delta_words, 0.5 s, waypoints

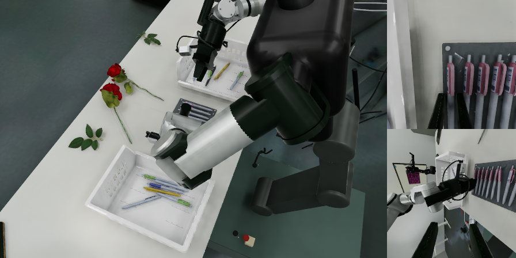R 22 735 710, -33 53 -78, 21 85 49, 46. L -84 988 528, -20 98 7, 38 1 92, 15. Camera 1007, 0 84 55, 100 0 0

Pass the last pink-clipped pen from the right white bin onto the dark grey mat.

R right 4 up 4 away 7 tipaway 0 open 1 L right 1 up 10 tipaway 0 close 1
